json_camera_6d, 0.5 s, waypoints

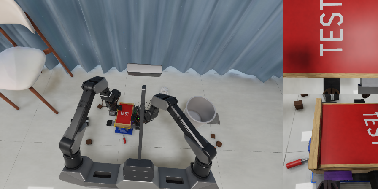R -64 227 1157, -52 38 77, 10 -86 50, 0. L -216 140 1189, -1 49 87, -11 87 -49, 0. Camera 1284, 2 -49 -87
{"right": {"position": [-0.064, 0.227, 1.157], "rotation": [-0.850, -0.336, -0.406, 0.103, -0.861, 0.497], "gripper": 0.000}, "left": {"position": [-0.216, 0.140, 1.189], "rotation": [0.994, 0.095, -0.047, -0.106, 0.866, -0.489], "gripper": 0.000}}

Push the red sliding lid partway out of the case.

{"right": {"position": [-0.053, 0.213, 1.151], "rotation": [-0.698, -0.622, -0.356, 0.273, -0.690, 0.670], "gripper": 0.000}, "left": {"position": [-0.216, 0.140, 1.189], "rotation": [0.994, 0.094, -0.046, -0.105, 0.867, -0.488], "gripper": 0.000}}
